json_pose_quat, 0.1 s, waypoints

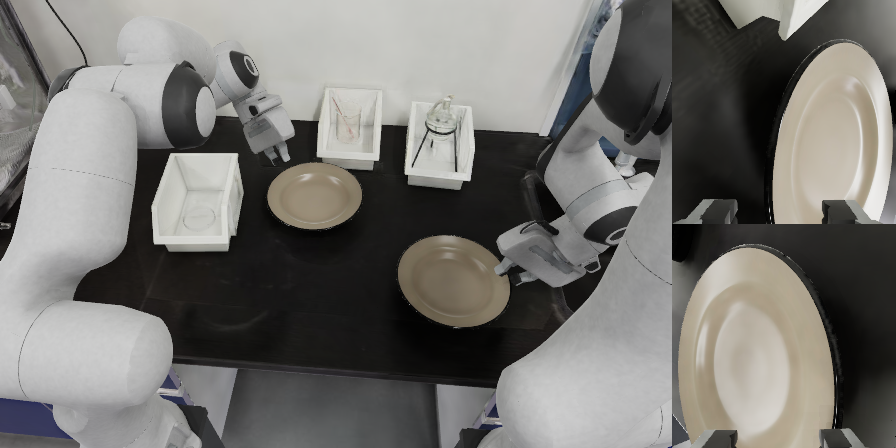R 330 -324 86, -11 65 -75, 12 -74 -66, 40. L 640 174 81, -47 -47 -74, -52 -53 67, 40. Camera -212 -21 811, 66 4 -75, 7 -100 1
{"right": {"position": [0.330, -0.324, 0.086], "rotation": [0.349, -0.934, -0.077, 0.028], "gripper": 0.040}, "left": {"position": [0.640, 0.174, 0.081], "rotation": [0.329, 0.864, -0.354, -0.139], "gripper": 0.040}}

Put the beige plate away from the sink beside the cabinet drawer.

{"right": {"position": [0.356, -0.350, 0.087], "rotation": [0.351, -0.933, -0.078, 0.030]}, "left": {"position": [0.633, 0.165, 0.067], "rotation": [0.323, 0.868, -0.352, -0.134]}}
